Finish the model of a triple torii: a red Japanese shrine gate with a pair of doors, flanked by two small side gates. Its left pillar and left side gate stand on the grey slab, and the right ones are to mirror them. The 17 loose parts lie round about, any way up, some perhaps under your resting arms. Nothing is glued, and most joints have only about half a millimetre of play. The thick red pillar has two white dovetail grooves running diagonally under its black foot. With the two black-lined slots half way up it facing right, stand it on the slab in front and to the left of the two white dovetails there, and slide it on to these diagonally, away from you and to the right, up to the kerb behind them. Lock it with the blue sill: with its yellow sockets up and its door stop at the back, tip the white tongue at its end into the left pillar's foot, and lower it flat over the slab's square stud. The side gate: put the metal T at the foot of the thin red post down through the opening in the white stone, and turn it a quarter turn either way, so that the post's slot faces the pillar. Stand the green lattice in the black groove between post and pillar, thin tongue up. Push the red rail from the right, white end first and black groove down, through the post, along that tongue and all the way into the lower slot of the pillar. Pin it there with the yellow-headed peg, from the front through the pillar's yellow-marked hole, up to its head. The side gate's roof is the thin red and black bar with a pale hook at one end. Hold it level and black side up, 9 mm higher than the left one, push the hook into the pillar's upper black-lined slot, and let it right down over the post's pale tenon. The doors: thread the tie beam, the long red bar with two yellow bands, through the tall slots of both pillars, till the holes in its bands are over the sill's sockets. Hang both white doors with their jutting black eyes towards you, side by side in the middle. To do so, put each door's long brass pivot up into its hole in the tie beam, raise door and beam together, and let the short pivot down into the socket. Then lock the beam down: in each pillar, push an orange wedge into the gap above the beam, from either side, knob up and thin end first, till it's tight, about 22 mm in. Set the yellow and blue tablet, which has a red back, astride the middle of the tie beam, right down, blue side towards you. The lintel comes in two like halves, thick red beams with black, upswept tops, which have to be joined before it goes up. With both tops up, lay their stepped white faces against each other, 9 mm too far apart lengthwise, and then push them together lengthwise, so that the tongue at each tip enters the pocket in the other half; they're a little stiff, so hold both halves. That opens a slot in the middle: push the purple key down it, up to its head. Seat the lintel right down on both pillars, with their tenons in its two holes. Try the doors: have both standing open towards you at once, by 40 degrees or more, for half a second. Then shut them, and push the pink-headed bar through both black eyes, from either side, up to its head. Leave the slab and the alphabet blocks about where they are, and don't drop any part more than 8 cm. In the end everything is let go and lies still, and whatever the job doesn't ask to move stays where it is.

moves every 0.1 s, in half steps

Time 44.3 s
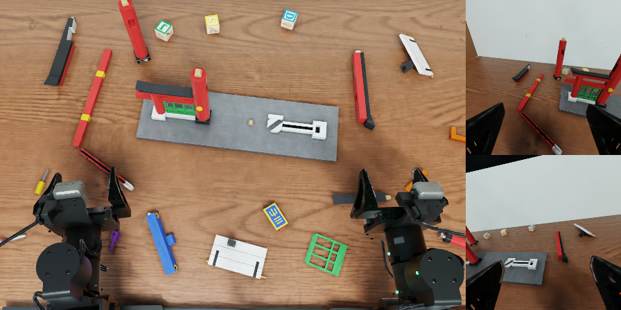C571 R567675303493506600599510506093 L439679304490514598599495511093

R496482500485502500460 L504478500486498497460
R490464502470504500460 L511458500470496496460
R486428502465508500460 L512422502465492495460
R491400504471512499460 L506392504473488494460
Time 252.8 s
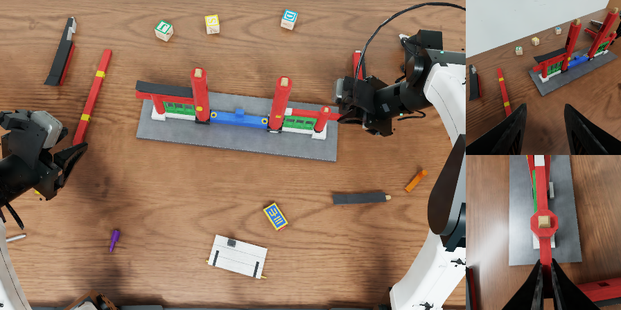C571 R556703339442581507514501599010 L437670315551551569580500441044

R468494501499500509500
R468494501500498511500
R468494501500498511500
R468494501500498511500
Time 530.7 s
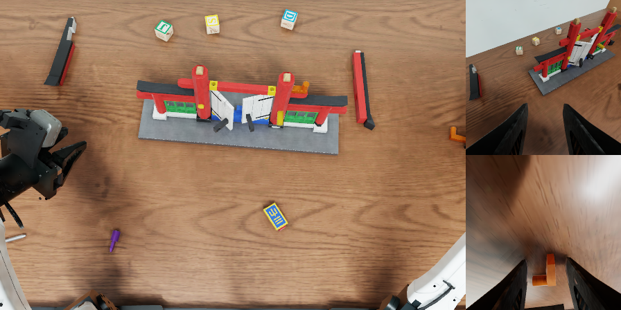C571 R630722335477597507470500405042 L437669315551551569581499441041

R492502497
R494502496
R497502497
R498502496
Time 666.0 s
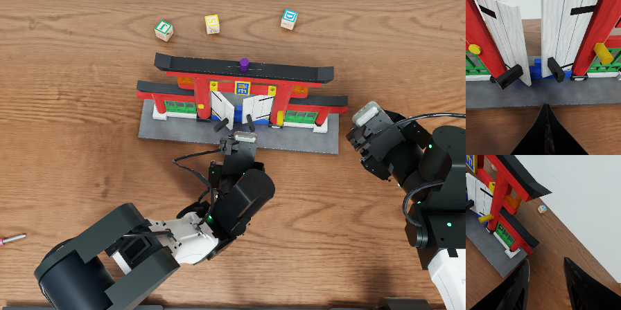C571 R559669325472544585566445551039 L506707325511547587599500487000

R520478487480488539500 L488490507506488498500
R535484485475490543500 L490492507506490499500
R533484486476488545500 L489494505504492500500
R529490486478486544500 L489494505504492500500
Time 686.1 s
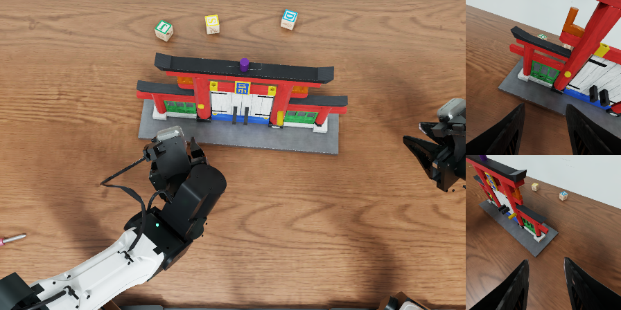C571 R577670318445550567578501563039 L475693321488547587595479524048

L444522465486482471500
L448520466485482470500
L442528462480480469500
L451524467484484472500
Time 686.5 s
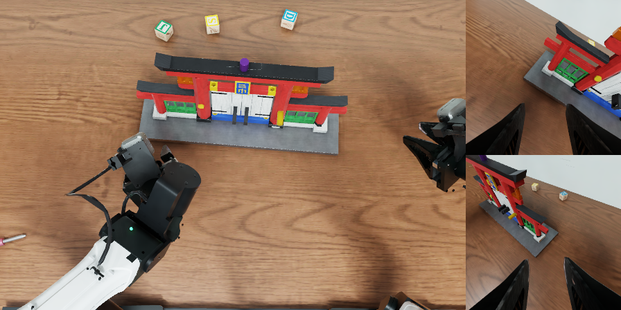C571 R577670318445550567578501563039 L464694317483556581587470539048

L453522466485484470500
L444530461478482470500
L455528465482486473500
L457528466483486470500
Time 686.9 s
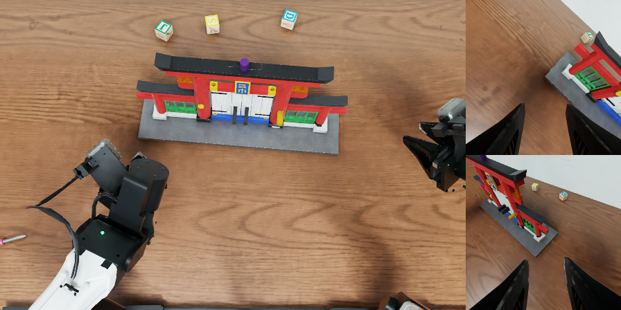C571 R577670318445550567578501563039 L453696313480565573576463553048

L450532460478486470500
L462528466483488475500
L464526467484490472500
L456526464480488469500
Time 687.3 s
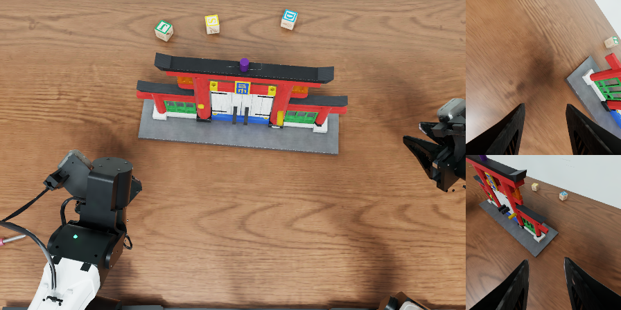C571 R577670318445550567578501563039 L442699307479575563563461567048

L466520471485490474500
L471514478486494473500
L462510477485492470500
L470506485487496475500
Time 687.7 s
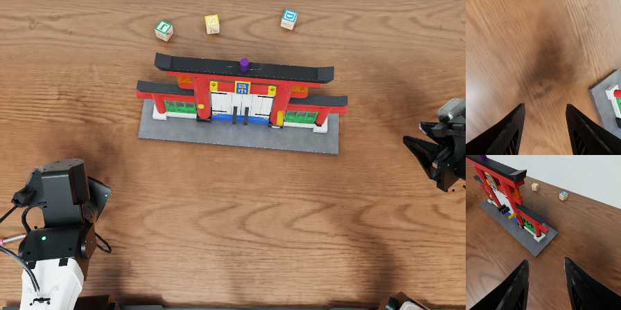C571 R577670318445550567578501563039 L431702301480584551546462580048

L473506488489498474500
L464508483486496473500
L468506486490496476500
L464502487492496475500
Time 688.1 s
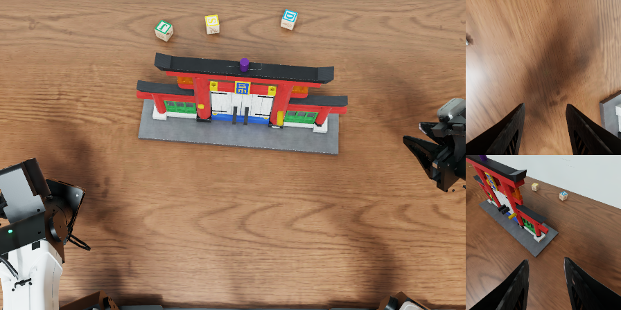C571 R577670318445550567578501563039 L422704296486590541531465588048

L458502483488494472500
L465502489492498477500
L463504490492498477500
L454506485490492476500
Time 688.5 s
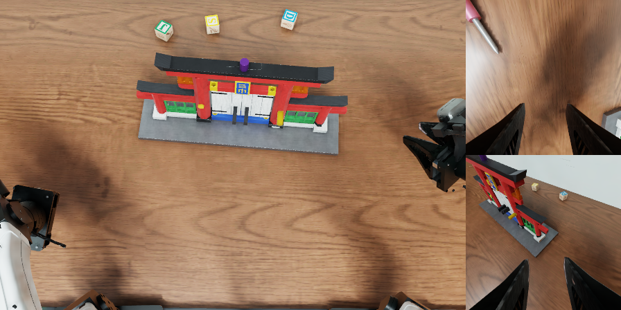C571 R577670318445550567578501563039 L413706291494595531517471594048

L461506491491494480500
L456506488493494479500
L450506484490490476500
L456506488491492480500
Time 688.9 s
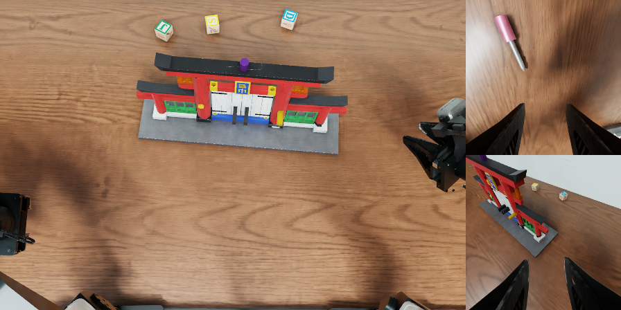C571 R577670318445550567578501563039 L403707287503598521502479598048

L453508487491490480500
L446508482490486476500
L452508486492488482500
L456508488492490482500
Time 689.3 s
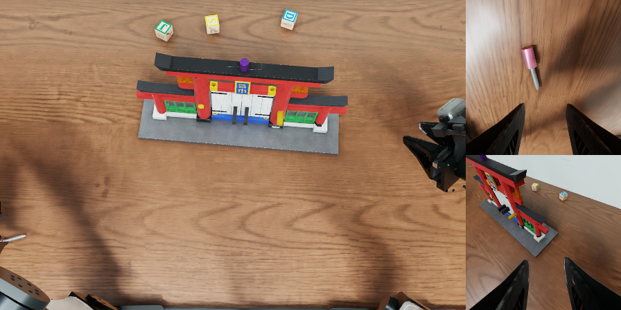C571 R577670318445550567578501563039 L394708283512598514490487599048

L462506488490490482500
L456510488491490484500
L467510488493492488500
L474508489495494489500
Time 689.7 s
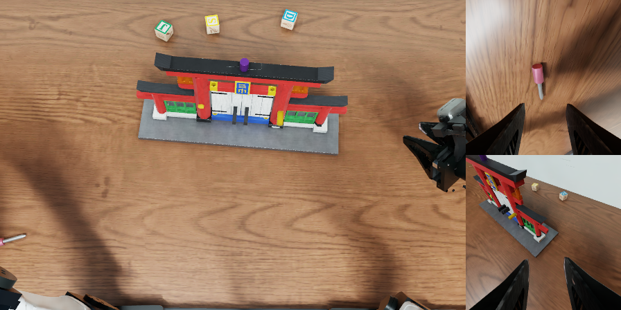C571 R577670318445550567578501563039 L387709281519598510481493598048

L478506490493494490500
L482508493494496492500
L486508493495496493500
L489508494497496493500
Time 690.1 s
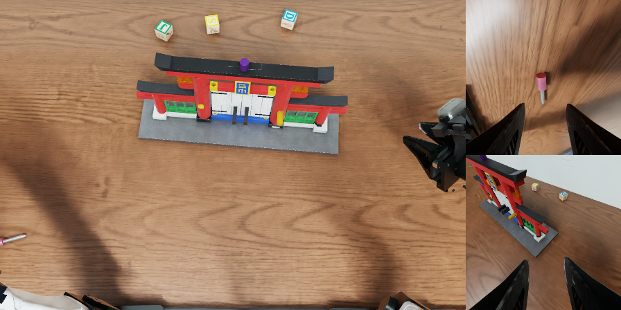C571 R577670318445550567578501563039 L383709279523597508478497597048

L488508492496496491500
L489508494494496492500
L491508495495498493500
L497508499
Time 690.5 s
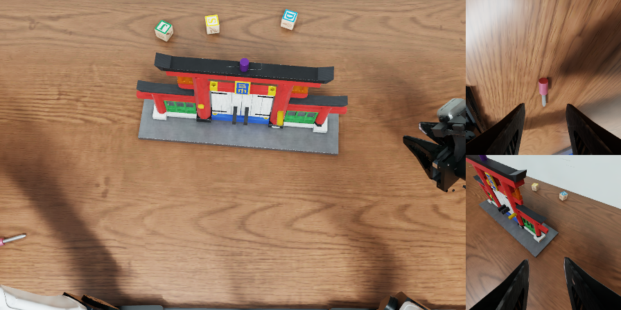C571 R577670318445550567578501563039 L381710278525597506476500597048

L502506499
L504506498
L504506498
L504506498
L504506500
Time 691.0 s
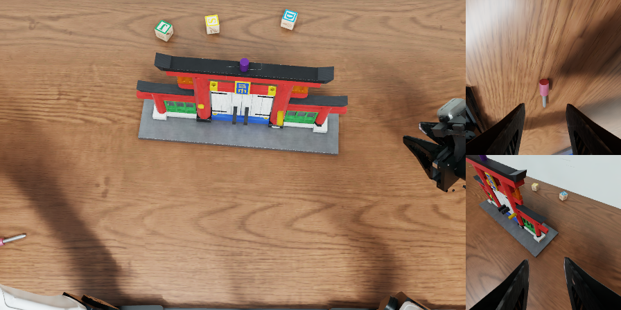C571 R577670318445550567578501563039 L381710278526596506476501597048

L503504501
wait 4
L506514504502498499500
L512526508502496499500
L518538506
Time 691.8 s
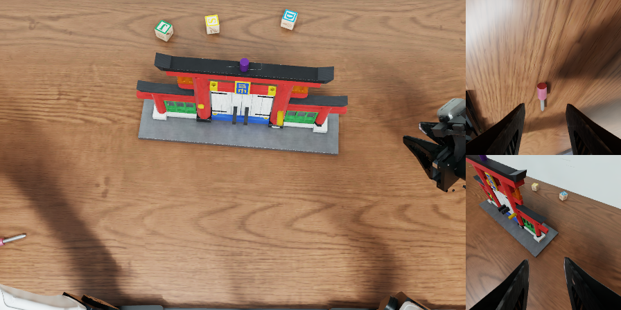C571 R577670318445550567578501563039 L380712279524597507474500597048

L529542501499496494500
L529538501499498494500
L527530502499498494500
L526526504501500493500
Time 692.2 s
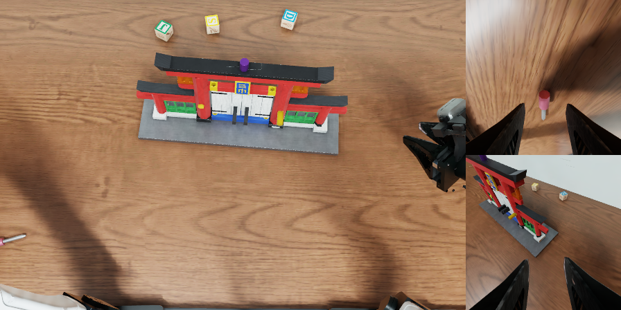C571 R577670318445550567578501563039 L381716278525597507472501596048

L526526504502500495500
L524526505
L524522505501502493500
L524520505501502493500
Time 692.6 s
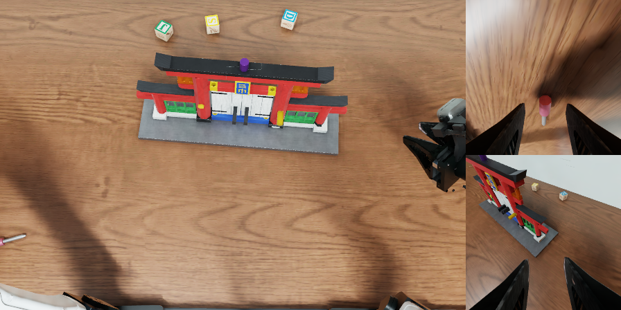C571 R577670318445550567578501563039 L382719278525597506472501596048

L525522507
L522518506
L522514506
L521510504
